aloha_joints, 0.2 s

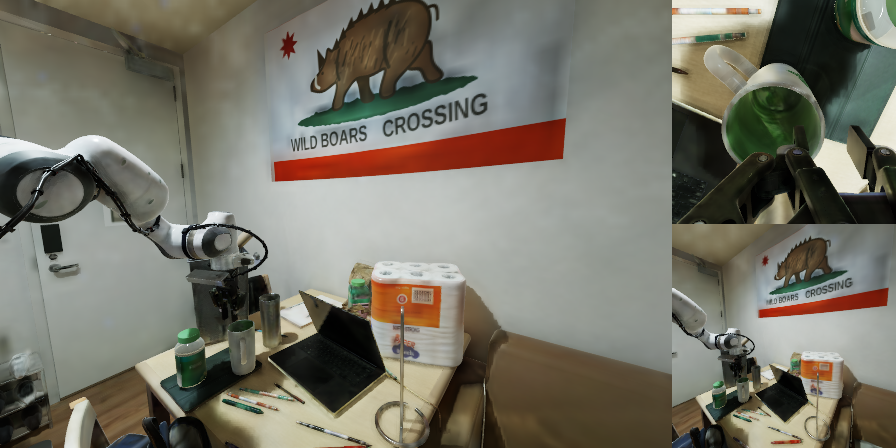R joints -8 30 29 -101 -19 128 7, 625 196 191, 0 -1 -100, -35 94 -1, 36. Camera 233 -629 599, 74 66 -12, 66 -75 -2
[-0.142, 0.532, 0.507, -1.771, -0.332, 2.229, 0.129, 0.40]

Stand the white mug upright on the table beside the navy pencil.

[-0.131, 0.566, 0.494, -1.764, -0.348, 2.256, 0.139, 0.40]
